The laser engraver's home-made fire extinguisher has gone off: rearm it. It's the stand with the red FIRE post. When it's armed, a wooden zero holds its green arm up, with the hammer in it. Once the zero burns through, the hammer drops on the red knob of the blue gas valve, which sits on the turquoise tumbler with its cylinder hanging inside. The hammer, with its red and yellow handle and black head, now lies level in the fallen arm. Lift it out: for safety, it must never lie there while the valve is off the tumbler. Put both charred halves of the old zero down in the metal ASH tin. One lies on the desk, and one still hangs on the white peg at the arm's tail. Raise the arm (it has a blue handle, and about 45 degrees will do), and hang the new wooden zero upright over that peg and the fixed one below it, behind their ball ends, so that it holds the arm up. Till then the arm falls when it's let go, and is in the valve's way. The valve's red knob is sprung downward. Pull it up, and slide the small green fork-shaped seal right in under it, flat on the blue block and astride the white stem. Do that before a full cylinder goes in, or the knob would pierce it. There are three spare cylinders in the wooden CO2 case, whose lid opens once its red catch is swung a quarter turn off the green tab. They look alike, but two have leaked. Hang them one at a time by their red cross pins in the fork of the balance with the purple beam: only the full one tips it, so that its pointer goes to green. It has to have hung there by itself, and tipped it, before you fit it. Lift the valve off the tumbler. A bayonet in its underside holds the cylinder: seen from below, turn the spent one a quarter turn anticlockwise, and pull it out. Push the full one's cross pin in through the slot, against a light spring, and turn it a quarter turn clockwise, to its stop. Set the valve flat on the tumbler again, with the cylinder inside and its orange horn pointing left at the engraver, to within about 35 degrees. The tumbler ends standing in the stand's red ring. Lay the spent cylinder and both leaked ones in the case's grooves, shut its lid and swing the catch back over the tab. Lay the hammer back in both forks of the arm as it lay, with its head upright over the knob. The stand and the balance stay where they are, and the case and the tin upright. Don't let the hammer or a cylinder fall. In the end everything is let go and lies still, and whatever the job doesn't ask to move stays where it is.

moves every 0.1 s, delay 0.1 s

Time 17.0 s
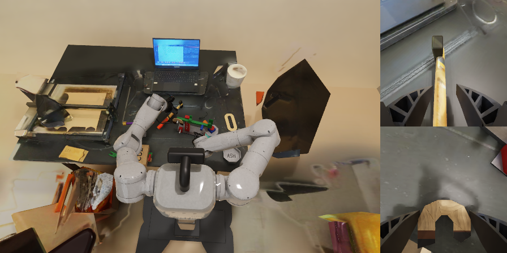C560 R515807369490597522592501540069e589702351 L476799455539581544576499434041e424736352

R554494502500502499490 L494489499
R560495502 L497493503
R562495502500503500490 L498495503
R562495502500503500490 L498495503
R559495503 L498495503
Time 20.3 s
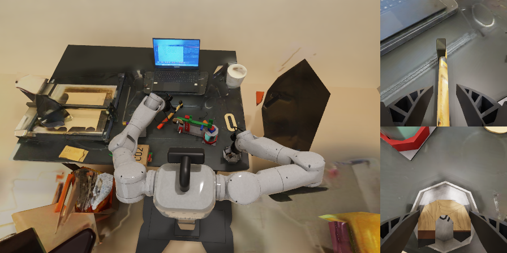C560 R570801374491597522593500537069e618696310 L474795454539581545576500435041e419735351

hold
R500507500
R500514500
R500518498
R500517498
R499515499
R499514499
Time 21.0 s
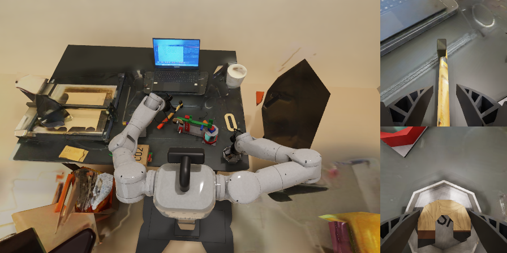C560 R570808374491597523593500536069e617696314 L474795454539581545576500435041e419735351

R499513499
R499512498
R499507498
R499503498
hold
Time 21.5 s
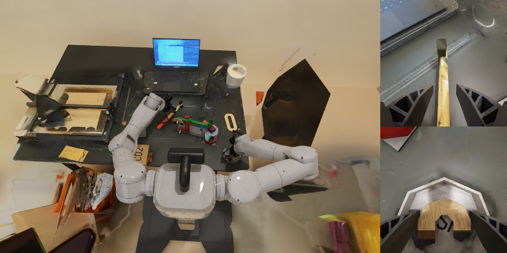C560 R570812374491597522593500536069e616697317 L474795454539581545576500435041e419735351

hold
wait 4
R500500500500501500514
R500500500500501500510
R499500500500500500507
hold
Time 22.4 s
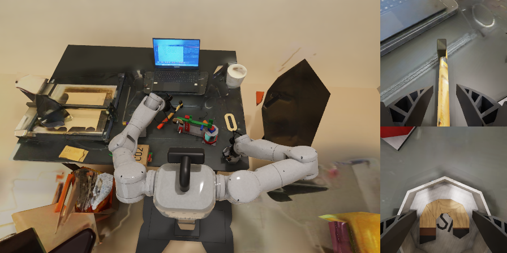C560 R570813374492597522593500536078e616697317 L474795454539581545576500435041e419735351

hold
hold
R500490500
R500479500
R495471504502501500500
R491469505504502501500
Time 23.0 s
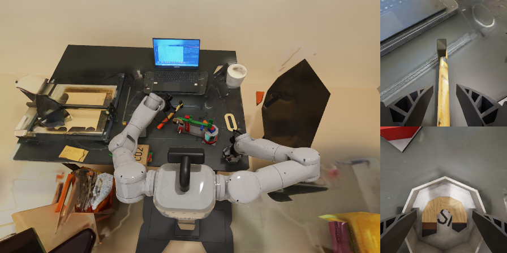C560 R570808373492597522593499536078e617697315 L474795454539581545576500435041e419735351

R476473507511504502500
R465479510516506502500
R454483507517505503500
R451483508519506502500
R447483509520506502500
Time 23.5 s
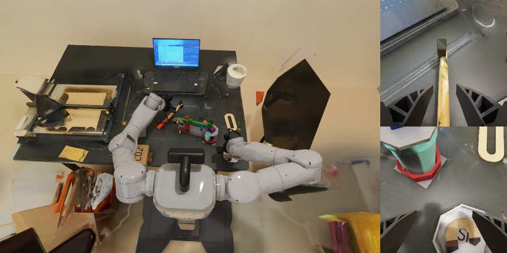C560 R556796379493588547597494525078e616697315 L474795454539581545576500435041e419735351

R443484509520505503500
R446486509518504502500
R448489509516503502500
R458491510513503502500
R467494508510502501500
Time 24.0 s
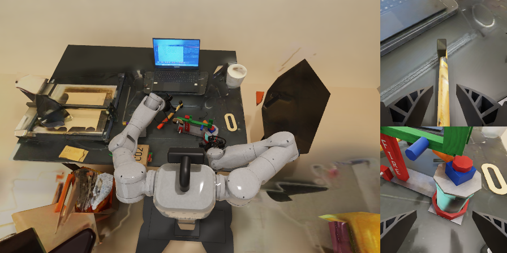C560 R531787385497566575599492510078e602705339 L474795454539581545576500435041e419735351

R474495508508502501500
R477496507507502501500
R480495508507502500500
R480496508506501501500
R481496508506502501500
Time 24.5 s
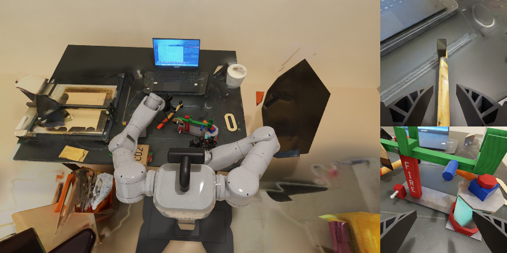C560 R519785388500555584600493505078e589716347 L474795454539581545576500435041e419735351

R484497507506503500500e508593435
R495500508505507501500e498576443
R495502508504507501500e487547465
R487499508505504501500
R484498507505502501500
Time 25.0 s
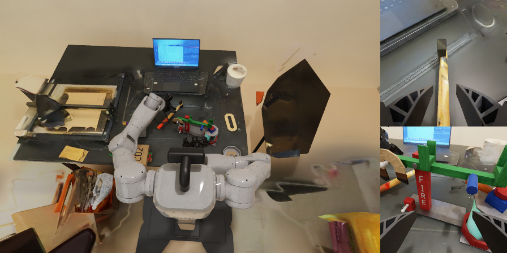C560 R510783392502545589600493501078e586744330 L474795454539581545576500435041e419735351

R481497509506503501500
R476495511508504501500e468527487
R465495515511505501500
R456493520514506501500
R457494519513505502500
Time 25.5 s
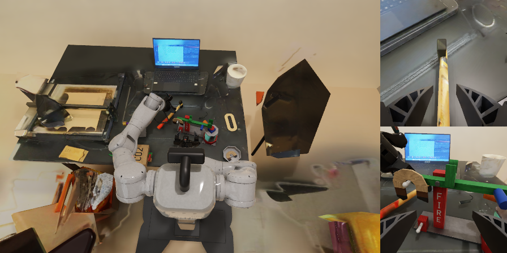C560 R497779398508529595600496493078e570756325 L474795454539581545576500435041e419735351

R464496515511504501500
R476497511508503500500e465510490
R483498507505502500500e474510485
R494502503
R499501501
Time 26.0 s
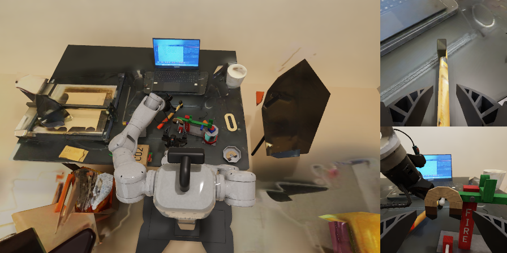C560 R482777403513514598599500487078e551762323 L474795454539581545576500435041e419735351

hold
hold
hold
R501500501500500500512
R500500501500500500512
R500500500500500500507
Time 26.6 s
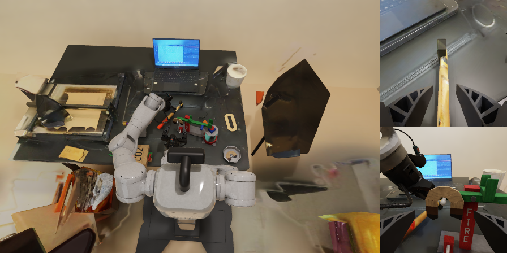C560 R482777404513514598599500487085e550762322 L474795454539581545576500435041e419735351

hold
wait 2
R502502511
R504504521
R506503527e495501497
R505502527e493503495
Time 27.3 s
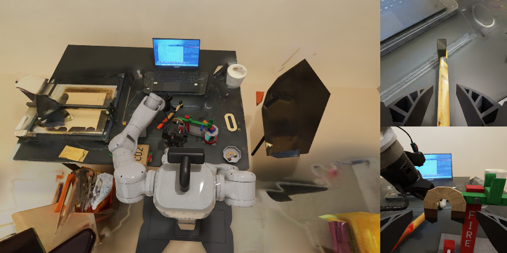C560 R483778409513513598599500487088e550762323 L474795454539581545576500435041e419735351

R505505520
R504503516
R502500509
R501499504e498502496
Re498502495
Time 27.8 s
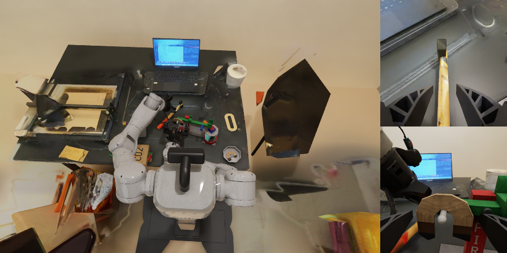C560 R484779417513513598599500487088e548762323 L474795454539581545576500435041e419735351

hold
hold
hold
R500500500500500500460 L500500500500500500487
R500500500500500500460 L500500500500500500487
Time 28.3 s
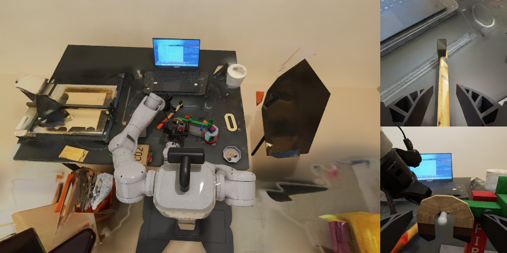C560 R484779417513514598599500487082e547762322 L474795454539581545576500435039e419735351

R500500500500500500460 L500500500500500500493
R500500500500500500460
R500500500500500500460
R500500500500500500460
R499495498 L494494495497502503500
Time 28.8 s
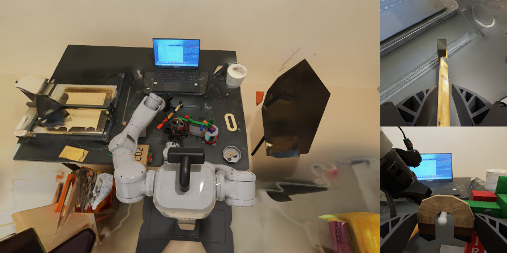C560 R484779417513514598599500487068e547762321 L474795454539581545576500435029e418734352

R499491496 L487487490494504506500
R496492484 L479476487492506509500
R495496474e498509477 L474470483489507511500
R499500463499499500490e503512466 L472468484490507511500
R505502458497499501490 L472468487491507511500
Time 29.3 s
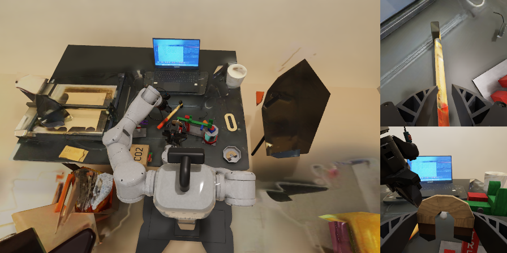C560 R483776409513513598599499487068e549764316 L467788444532591526569496428029e414723355

R519505466492497502490 L468468487491507513500
R528508474488494503490 L470466488491507512500
R545510479482492505490e551498464 L469464485490508513500
R555514480477490505490e560491462 L469464483489509514500
R561513481477492506490 L469463480488510514500
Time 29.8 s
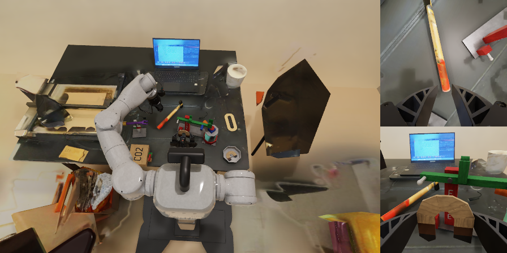C560 R496782394501538593600502498068e566765302 L453774433515599501559491420029e412695361

R559510483478493505490 L466462479488510515500
R558510484479495505490 L462465475488512516500e516458499
R557509485480498505490 L460469471488513516500e520452496
R558510484479502505490 L455478466490515516500
R557510485479505505490e534471494 L451485464492518516500
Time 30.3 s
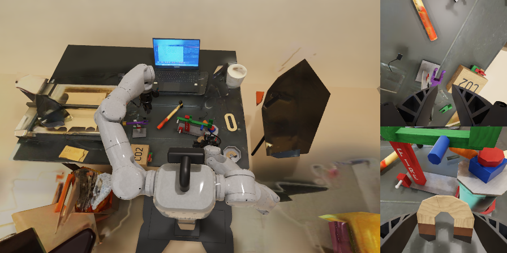C560 R525790385487573567599513505068e592754292 L435759417488596476543483411029e419675361

R558511485479509504490e531471499 L454501460494519512500
R560513485478512503490 L456511461497520509500
R559514485477514504490 L460524461500520505500e469484475
R559514485477515504490e525468507 L464532463503519503500e468490474
R552511487481514502490e525466510 L467537463504518502500
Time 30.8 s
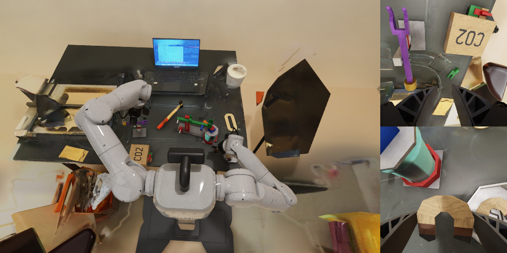C560 R552798376487594532596520480068e605741291 L413765398462591481512484402029e409665350

R547508490484512500490 L470541466504518500500
R530507492488508501490 L471544465504517499500
R522504496493505501490e510482507 L472545465504517498500
R510501499497502500490e509482506 L473544466504516498500
R507500499 L474542467504515499500e469522469
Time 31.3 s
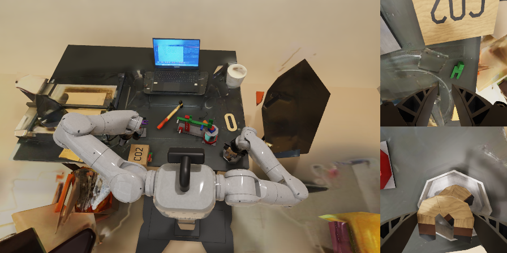C560 R568802372488599513591516461068e612731295 L398786382458591504478494403029e392669336

L479534471503513499500e475520474
L485529475502510498500
L488519485502507499500
Re504492503 L491513488501504500500
Re504492503 L495506495
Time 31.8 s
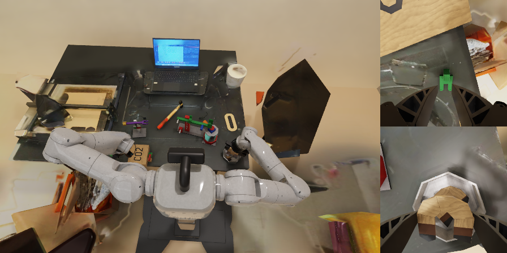C560 R569802372489599512591515460068e613728296 L389801370461591517459500409029e383676326

L498502498
hold
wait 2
R500508501
R500516501
R500523499
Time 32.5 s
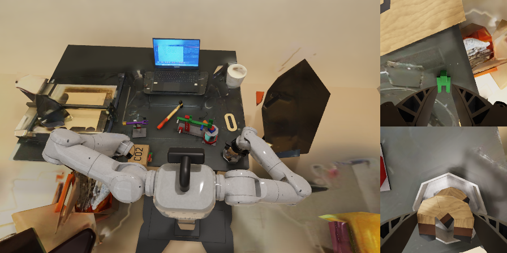C560 R569803372490599513591515461068e613727297 L388802369461591517458500409029e383677326

R500526498
R499521497e498505501
R499515497e499502502
R502507500
R502503501
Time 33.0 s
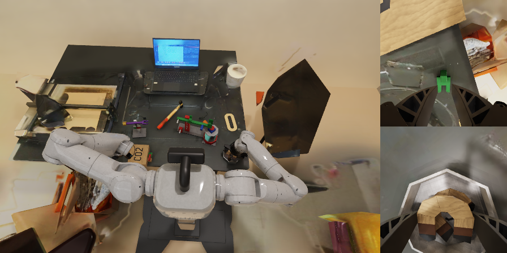C560 R569812372489599512591515461068e612731297 L388802369461591517458500409029e383677326

hold
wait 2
L497509502
L493518504
L491523501
L492523500
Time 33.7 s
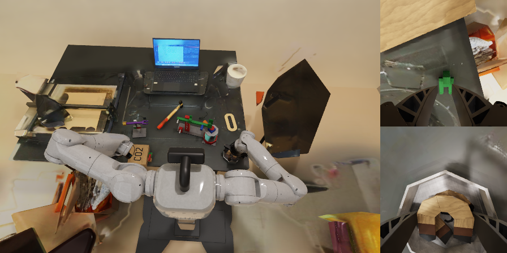C560 R569813372489599512591515461068e612731297 L386806372461590519458501409029e382680327

L494518500
L495515499
L496512499
L496510499
L499506499
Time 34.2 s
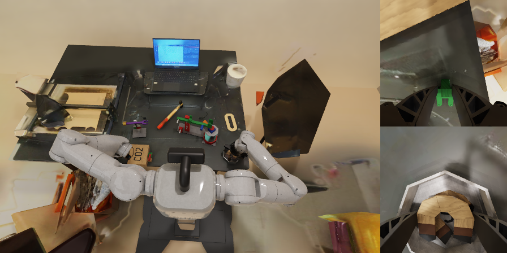C560 R569813372489599512591515461068e612731297 L383814372461590518458500409029e383685330

L500502499
hold
hold
R500500500500500500514 L501500500500500500471
R500500500500500500510 L501500500500500500471
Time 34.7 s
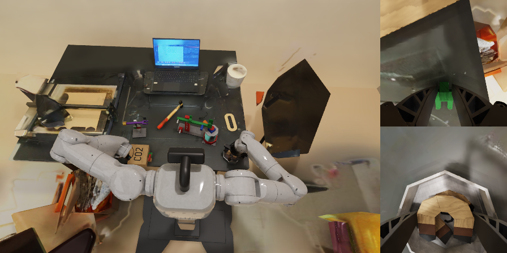C560 R569813372489599512591515461069e612731297 L383815372461590518458500409022e383686331

R500500499500500500507 L500500500500500500485
L500500500500500500490
L501500500500500500490
L500500500500500500490
R500489500 L499490502
R500478500 L498480504
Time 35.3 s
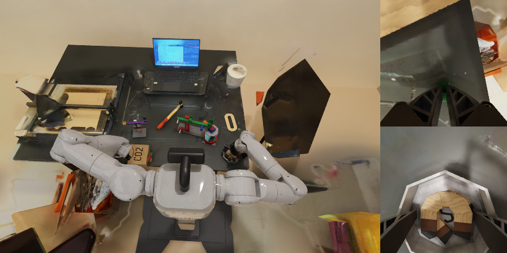C560 R569812372489599512591514461077e612730297 L383814372461590517458500409011e383685330

R499471505505497501500 L499473509501501499490
R497469508508494502500 L499471512501502499490
R494476510513489502500 L514476510501507500490
R491482513518486503500 L529482506501512500490
R490487511518484503500e511461492 L544486500500517500490
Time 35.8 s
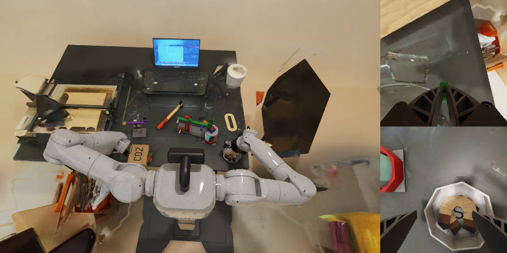C560 R566800376483595526594524474077e616720295 L386803375463591521452500412011e383677327

R491488512519484503500e510460497 L551486499500520500490
R491489511520483503500 L560485497499522500490
R489489511520482503500 L562485496499523500490
R489488513521481503500 L564486496499525500490e519492521
R489489514522481504500 L563486496500524501490e521493523
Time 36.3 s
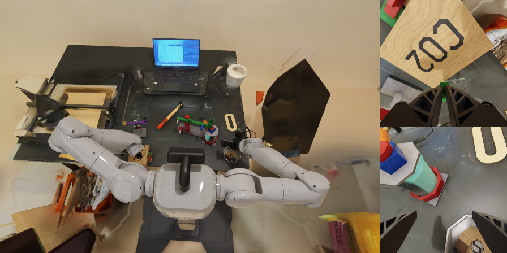C560 R559792384462577552592534517077e620705293 L414795376473591533423500436011e390670335

R491490514523481504500 L564486495500524500490
R490490515523481504500 L564486494499525500490
R489490516523482505500 L564486495499525501490
R488487519524482506500 L564486496499524500490
R489487519523483505500 L564486495499524500490e529497519
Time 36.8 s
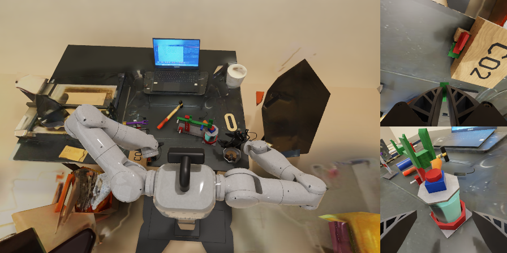C560 R552785392434546559574524563077e619711292 L447787376489591541403500474011e404666347

R490488519522484505500e488538511 L563486495500524501490e529498517
R492490516517487504500e489529514 L565486495500525500490
R495494513513491503500 L564486496500525500490
R495494510511493503500 L564485497500524500490
R496496508508494502500 L564485497500524500490e529500511
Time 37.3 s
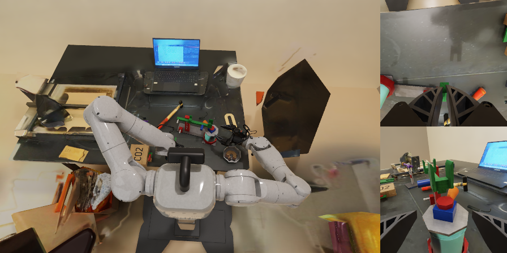C560 R546779398417522551553505585077e613728296 L479780375507591541402500518011e419664356

R498497506504497501500 L564486497500523500490e526504510
R500498503 L563487497500522499490
L558493504500519499490
L553499512501514500490
L542507517501508500490
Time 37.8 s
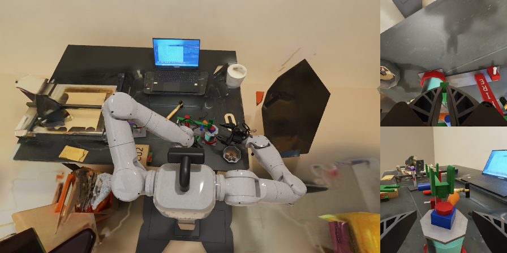C560 R546778400415518549550501587077e611731298 L510774377522591535415500553011e433665361

L533512519500504500490e521522511
L520512515e512521509
L513510509
L506505503
L503502500
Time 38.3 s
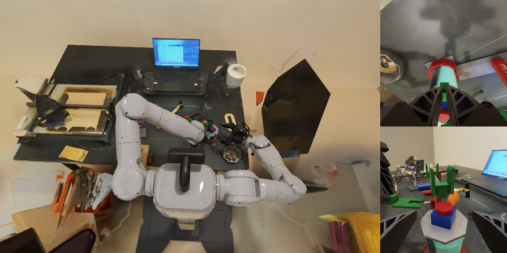C560 R546778400415518549550501587077e611731298 L522778386524591534418500557011e442671365

L501501498
hold
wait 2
R493502505500500500470
R487503509500500500470
R481504512501500500483
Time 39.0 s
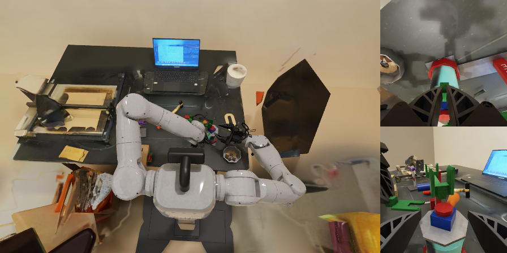C560 R544778401415518549550501587058e611732299 L523779386524591534418500558011e443672365

R480505513
R483504510
R488502508
R495502504
R499501502
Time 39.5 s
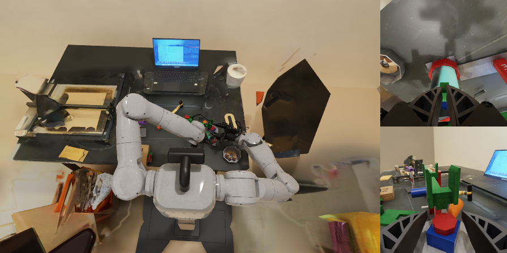C560 R536780405414517549550501587048e607737302 L523779385524591534418500558011e443672365

hold
hold
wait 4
R500501500500500500460
R500500500500500500460
R500500500500500500466
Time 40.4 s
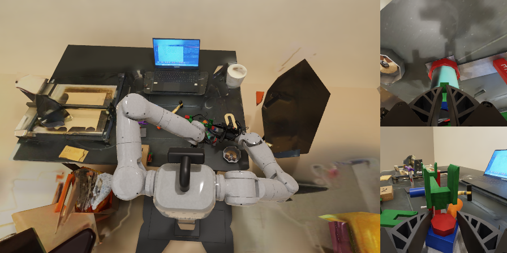C560 R536780406415517549550501587033e607738302 L523779385524591534418500558011e443672365

R500500500500500500469
R500500500500500500469
R500500500500500500469
R500495500
R500490500
R500491500
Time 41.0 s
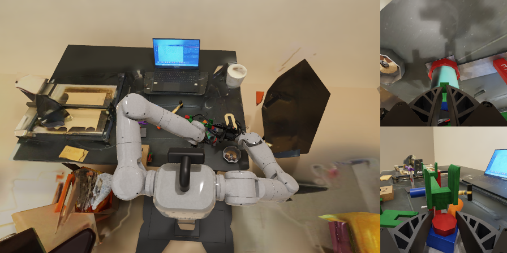C560 R536779406415518549550501587031e607738302 L523779385524591534418500558011e443672365

R500495500
R500498500
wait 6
L504501506
L508502512
L510502515
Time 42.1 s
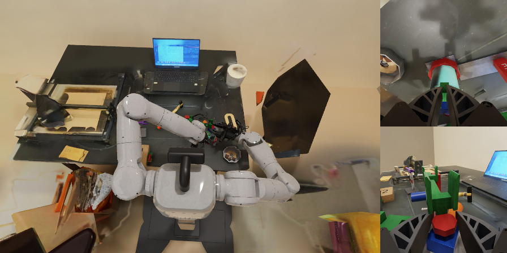C560 R536778406415518549550501587031e608737302 L524779387524591534418500558011e443672365

L510502515
L510501513
L510501512
L510501511
L509501511
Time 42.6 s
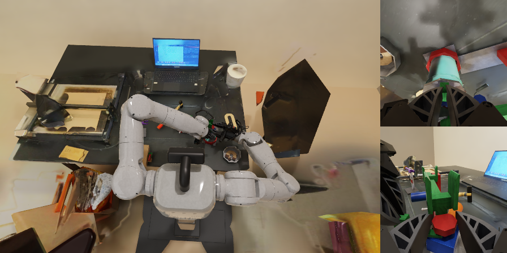C560 R536778406415518549550501587031e608737302 L528780394524591534418500558011e447674366

L508501510
L507501509
L504500506
L502500502
hold
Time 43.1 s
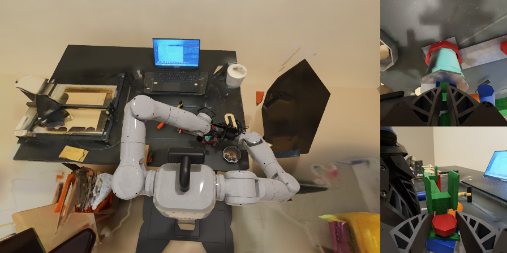C560 R536778406415518549550501587031e608737302 L531780397524591534418500558011e450675366

hold
R500500500500500500514 L500499501500500501514
R500500500500500500506 L500499501500500501507
hold
hold
hold
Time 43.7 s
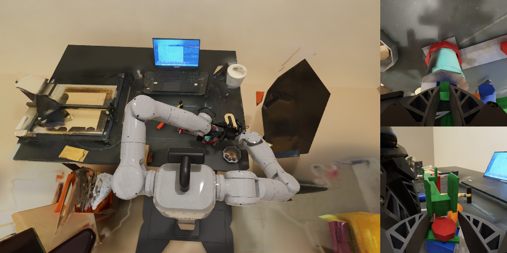C560 R536777406415517549550500587037e608736302 L531780397523591534418499558018e450675366

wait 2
R509499494 L497490497
R517497489 L494480494499499500500
R523498489501497497500 L487476498498492500500
R523499490502495494500 L481477504498485501500
R522503500504491487500 L481482508498481501500
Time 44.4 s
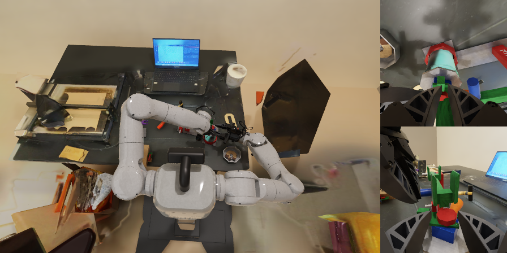C560 R542777401413519546547499588037e610733301 L527773396519592533414500551018e447671365

R519506505507486481500 L482487511497480501500e491502501
R516506512509484478500 L486493509497485501500e492506502
R513509513509482477500 L491497506498490500500
R511508514509482477500 L496499502499495500500
R510508514509482477500 L499500502
